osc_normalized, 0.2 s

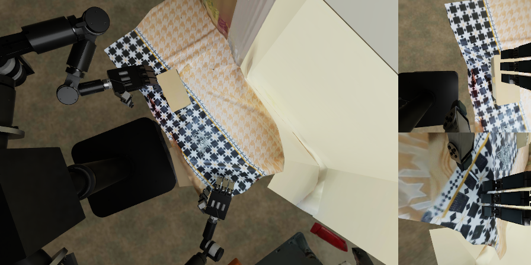R 513 -282 15, 14 17 -98, -96 -21 -17, 55, tips -111 -59 135, -117 -122 135, -92 -141 137, -68 -159 129. L 323 285 162, -37 -9 -92, 71 62 -34, 114, tips -113 42 144, -161 173 125, -135 195 125, -108 213 118. Camera 519 -35 1200, 2 4 -100, 93 -37 0

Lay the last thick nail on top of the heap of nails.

[-0.001, 0.000, -0.011, 0.004, -0.004, 0.000, 0.05, 0.000, 0.000, 0.000, 0.000, 0.000, 0.000, 0.000, 0.000, 0.000, 0.000, 0.000, 0.000, 0.000, 0.000, 0.000, 0.000, 0.000, 0.000, -1.00, 0.000, 0.000, 0.000, 0.000, 0.000, 0.000, 0.000, 0.000, 0.000, 0.000, 0.000, 0.000]
